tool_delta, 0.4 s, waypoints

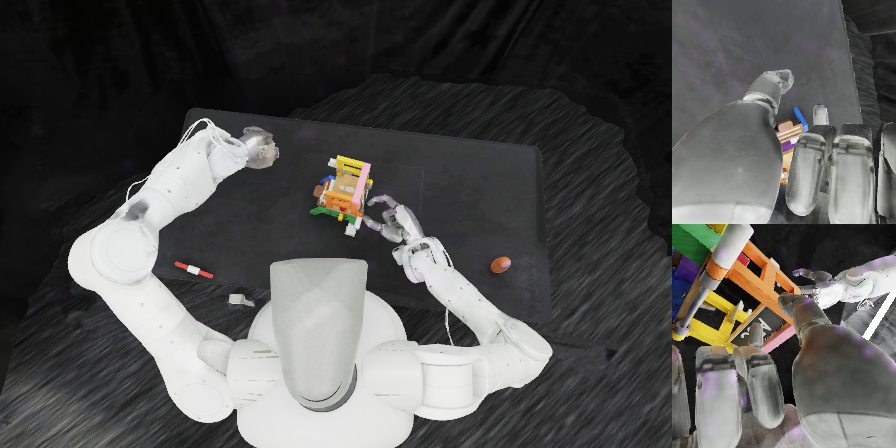R 83 1117 383, -94 18 30, -31 0 -95, 32, tips -46 -75 199, -44 -114 199, -24 -78 98, -3 -82 92, 18 -87 80. L -215 1012 525, -19 76 62, 97 3 26, 39, tips -48 69 198, -46 117 199, -25 75 101, -5 78 96, 15 80 86. Camera 1288, -1 96 30, 100 1 0

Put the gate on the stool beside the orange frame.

R500500500500500500503t500500500i500501500r500500500 L508442513510496489503t500500500i500499500l500500500
